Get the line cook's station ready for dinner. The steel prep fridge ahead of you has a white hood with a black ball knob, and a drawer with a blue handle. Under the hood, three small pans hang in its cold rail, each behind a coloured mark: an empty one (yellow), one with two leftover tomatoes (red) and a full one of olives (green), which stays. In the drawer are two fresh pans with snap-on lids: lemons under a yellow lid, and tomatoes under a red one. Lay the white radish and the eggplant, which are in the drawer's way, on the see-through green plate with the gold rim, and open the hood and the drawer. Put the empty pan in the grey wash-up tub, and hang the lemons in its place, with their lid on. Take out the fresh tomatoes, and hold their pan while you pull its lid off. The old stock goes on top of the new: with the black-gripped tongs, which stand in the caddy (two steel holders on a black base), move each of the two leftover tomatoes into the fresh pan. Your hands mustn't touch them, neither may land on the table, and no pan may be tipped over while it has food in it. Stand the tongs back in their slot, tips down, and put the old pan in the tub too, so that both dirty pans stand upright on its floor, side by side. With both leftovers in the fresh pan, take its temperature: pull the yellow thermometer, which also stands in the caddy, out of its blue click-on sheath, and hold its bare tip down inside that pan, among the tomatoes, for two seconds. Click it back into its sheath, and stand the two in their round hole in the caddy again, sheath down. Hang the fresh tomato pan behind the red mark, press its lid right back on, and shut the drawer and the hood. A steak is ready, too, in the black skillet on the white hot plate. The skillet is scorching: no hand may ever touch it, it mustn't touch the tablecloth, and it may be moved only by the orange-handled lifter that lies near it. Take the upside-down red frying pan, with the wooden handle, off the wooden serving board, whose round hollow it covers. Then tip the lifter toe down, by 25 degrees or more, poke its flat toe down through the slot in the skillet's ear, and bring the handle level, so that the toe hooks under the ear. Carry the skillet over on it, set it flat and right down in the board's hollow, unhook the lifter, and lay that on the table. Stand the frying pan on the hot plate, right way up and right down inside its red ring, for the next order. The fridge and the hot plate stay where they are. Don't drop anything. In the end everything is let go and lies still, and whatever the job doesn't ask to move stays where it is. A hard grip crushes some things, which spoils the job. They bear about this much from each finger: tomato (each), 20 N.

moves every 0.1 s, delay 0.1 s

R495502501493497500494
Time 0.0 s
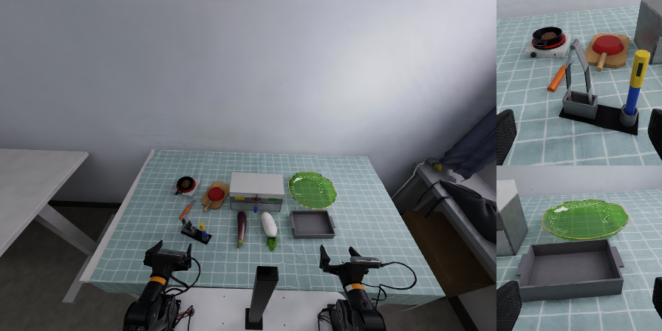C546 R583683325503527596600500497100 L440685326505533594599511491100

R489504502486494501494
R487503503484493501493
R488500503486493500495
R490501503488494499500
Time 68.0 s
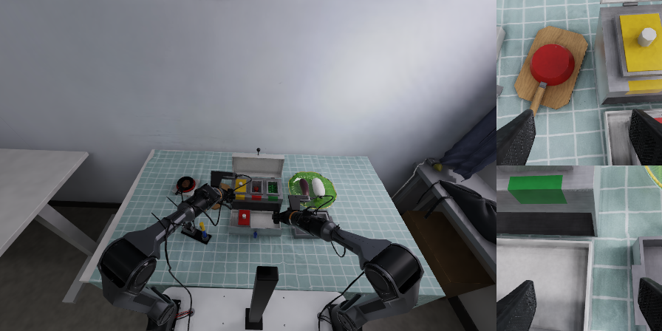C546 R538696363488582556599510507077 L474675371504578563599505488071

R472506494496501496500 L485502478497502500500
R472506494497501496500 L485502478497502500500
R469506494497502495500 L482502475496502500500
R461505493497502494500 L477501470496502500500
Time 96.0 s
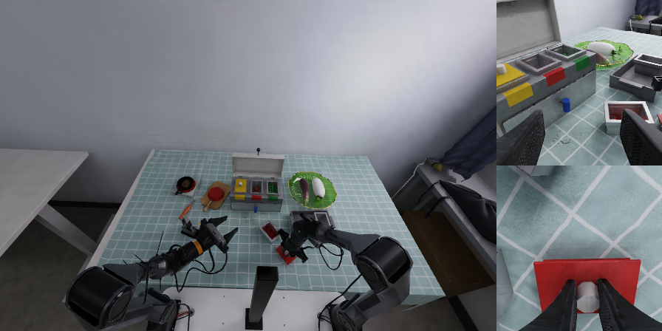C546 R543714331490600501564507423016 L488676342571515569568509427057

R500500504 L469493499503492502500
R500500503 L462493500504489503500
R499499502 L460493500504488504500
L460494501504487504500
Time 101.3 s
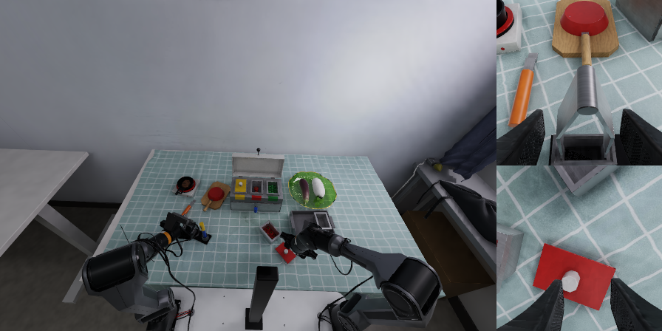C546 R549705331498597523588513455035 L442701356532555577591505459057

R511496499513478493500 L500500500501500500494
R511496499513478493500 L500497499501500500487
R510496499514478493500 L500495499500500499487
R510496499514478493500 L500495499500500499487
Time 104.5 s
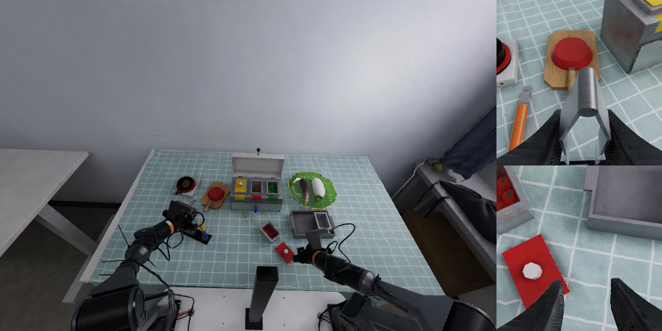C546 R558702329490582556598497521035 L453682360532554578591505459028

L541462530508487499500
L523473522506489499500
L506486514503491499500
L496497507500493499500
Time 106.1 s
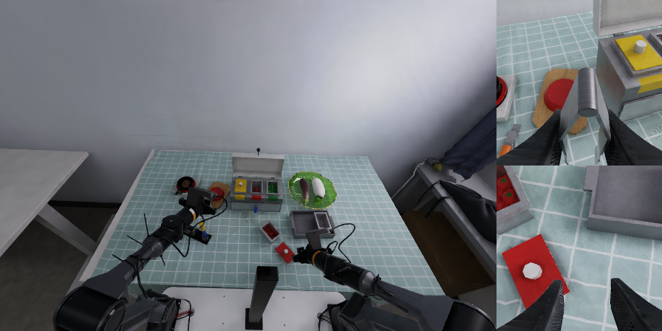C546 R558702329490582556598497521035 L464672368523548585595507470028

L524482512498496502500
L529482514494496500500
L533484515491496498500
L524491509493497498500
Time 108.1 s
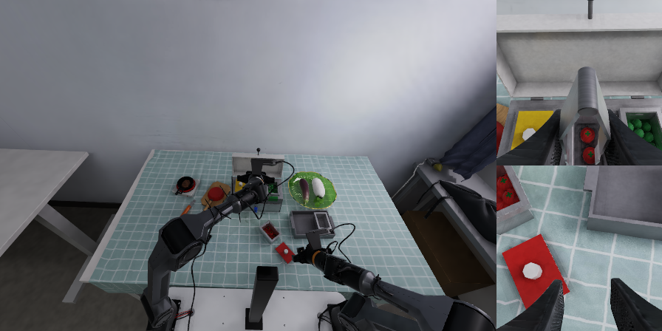C546 R558702329490582556598497521035 L515663392503555584600504494028

L506500502
L503503501501500500500
L501505501
L501506502
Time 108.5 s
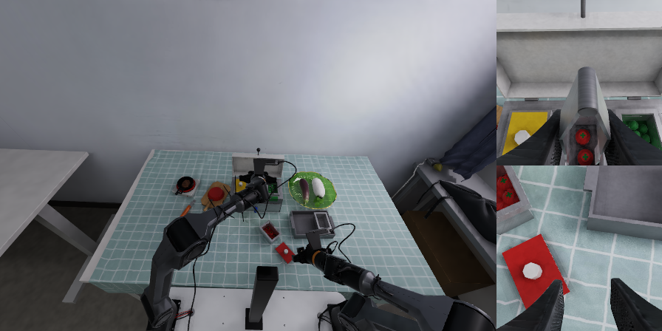C546 R558702329490582556598497521035 L516665393502555583600504495028

L500505502
L501502501
hold
L502498501
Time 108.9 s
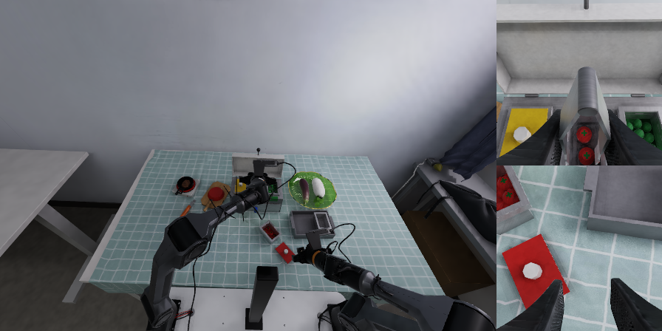C546 R558702329490582556598497521035 L515666393501556583600505496028

L502498502
L502498501
L501498501
L501498501
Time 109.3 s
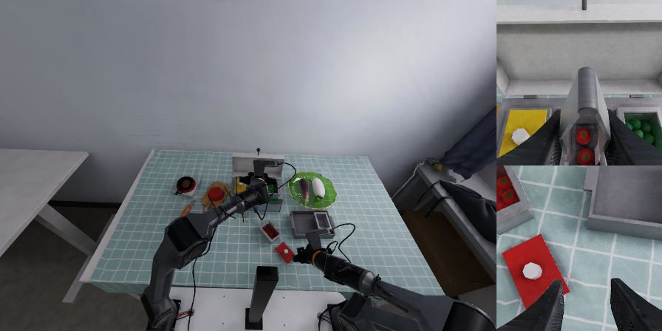C546 R558702329490582556598497521035 L516667393502555584600505494028

L500497500
L500497500
L500498500
L500498500
L500498500
L500498500
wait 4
L503505501
L506511503
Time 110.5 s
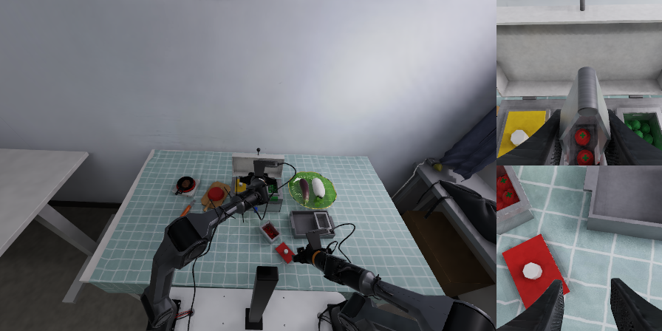C546 R558702329490582556598497521035 L516667393502555584600505494028

L506516503
L505523502
L503526501
L502527501
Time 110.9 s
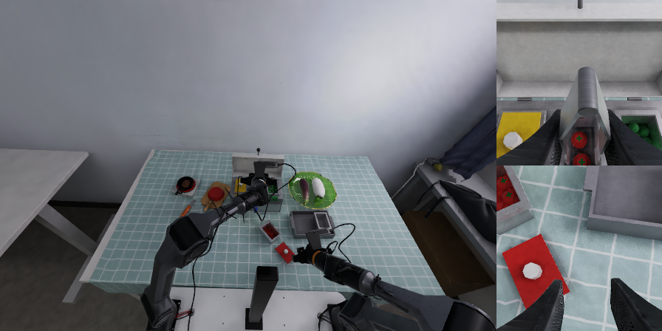C546 R558702329490582556598497521035 L517670394503553585600503495028

L501521501
L501520501
L500519501
L500519501
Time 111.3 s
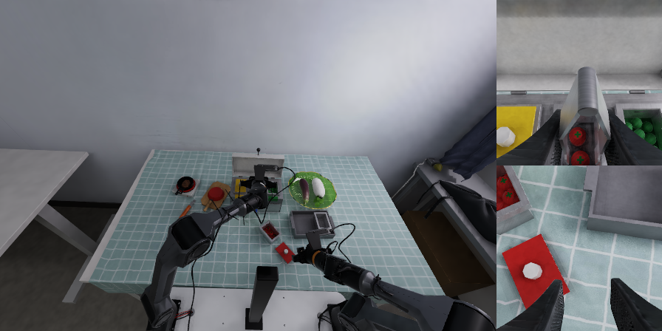C546 R558702329490582556598497521035 L517674394503553585600503494028

L499517501
L499517501
L499517501
L499517501
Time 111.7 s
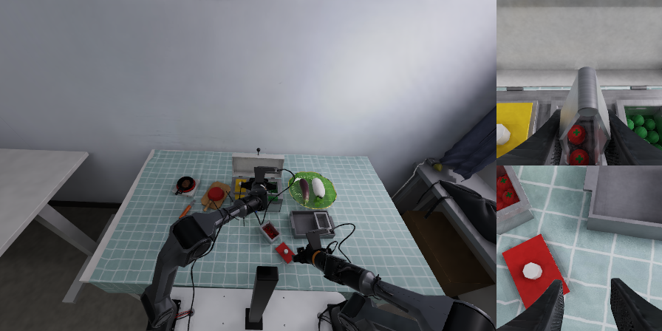C546 R558702329490582556598497521035 L518676394504553585600503494028

L498517501
L498515501
L498513500
L498511500
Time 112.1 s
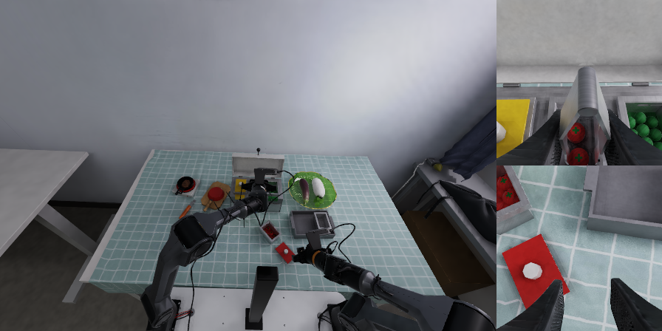C546 R558702329490582556598497521035 L518678395504553585600503494028

L498511500
L498510500
L498510500
L498509500
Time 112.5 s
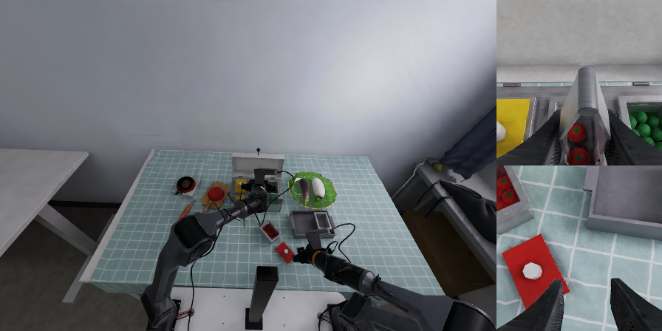C546 R558702329490582556598497521035 L518678395503553585600504494028

L499509500499499501495
L499507500499499501495
hold
L499497501
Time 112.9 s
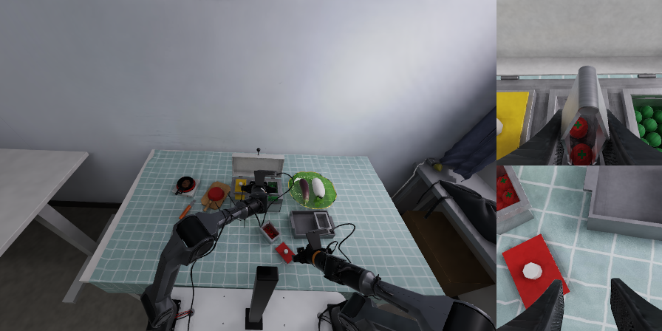C546 R558702329490582556598497521035 L517682394502554584600505494025

L500497500
L500497500
L500497500
L501497500
L501497500
L501497500
L500498500
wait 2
L500499500500500500495
L500499500500500500505
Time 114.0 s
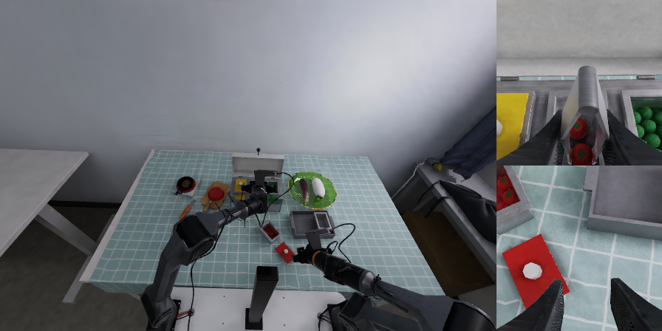C546 R558702329490582556598497521035 L518681395503554584600504494025

hold
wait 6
L498483500500499498500
L497467499501498497500
L497462499501498497500
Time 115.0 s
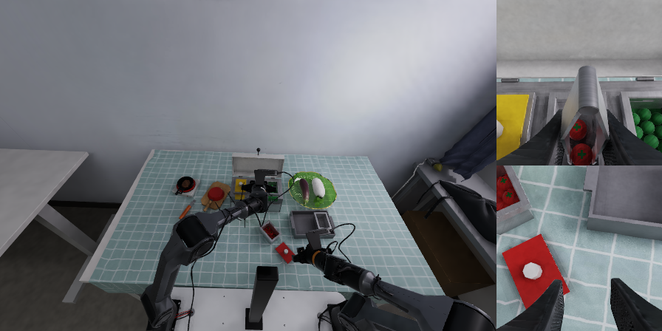C546 R558702329490582556598497521035 L518678395502554584600503495025

L497464499
L497471498
L498476498
L498476498
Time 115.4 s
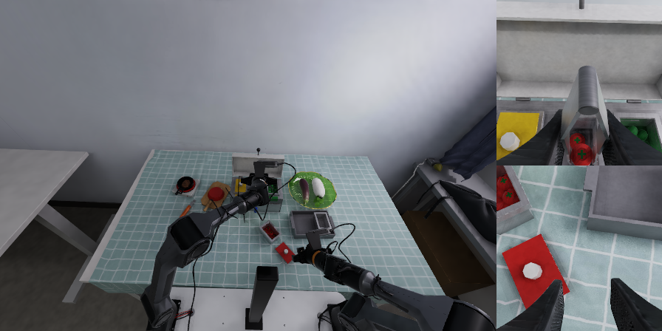C546 R558702329490582556598497521035 L517667395502553585600502496025

L499475498
L503485488498508497500
L509495477495516494500
L511498469495521492500
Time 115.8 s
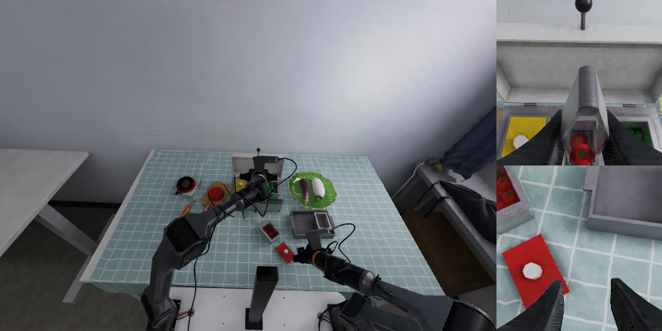C546 R558702329490582556598497521035 L517661391508556583600500491025

L512497467496523491500
L511500467498524491500
L511503467499525492500
L511512468501525494500
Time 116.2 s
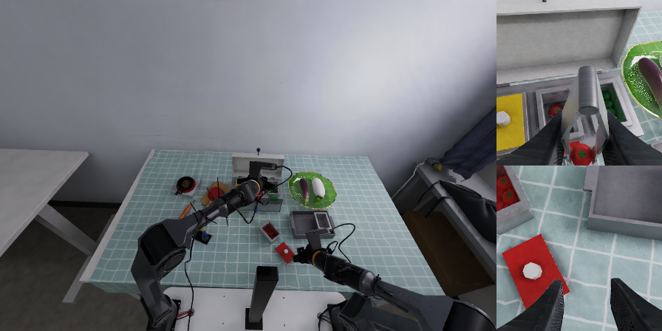C546 R558702329490582556598497521035 L519661379533559574593491466025

L511519468502524496500
L509526472504521498500
L508530476506519500500
L506529481508515502500
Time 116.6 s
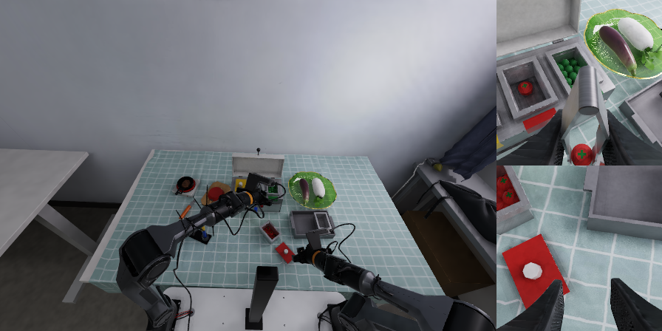C546 R558702329490582556598497521035 L521671367551559563581491442025

L505524486508511502500
L504518490508508501500
L504509494506505500500
L504509495505505499500
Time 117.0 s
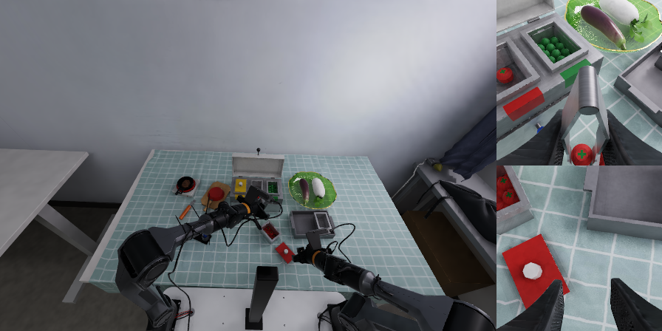C546 R558702329490582556598497521035 L521678363556557561574499433025

L503509495504504500500
L503511494504504500500
L503511495503504500500
L504510496503504500500
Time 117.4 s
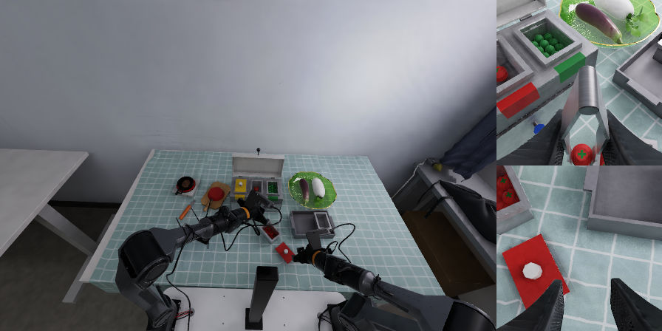C546 R558702329490582556598497521035 L520681361557556561572503430025

L504510496502504500500
L504511495502503500500
L504511494502503500500
L504509496
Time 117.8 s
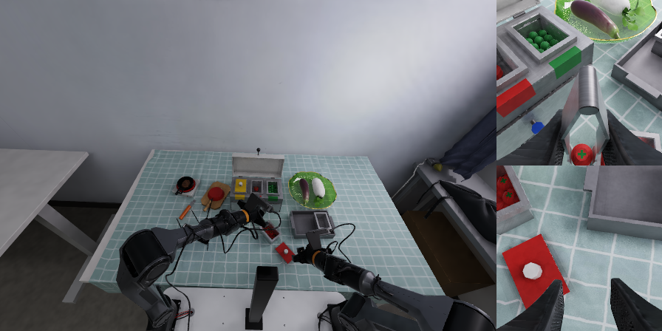C546 R558702329490582556598497521035 L521683360558555560569505428025

L503506498
L503504499
L503503499
L502503499
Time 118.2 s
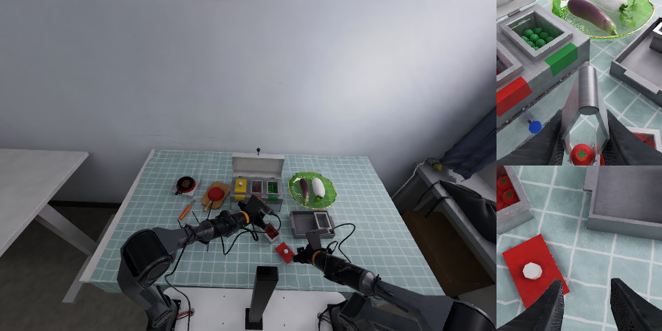C546 R558702329490582556598497521035 L521684360558555560568506427025

L502504499
L502503499
L501502500
hold
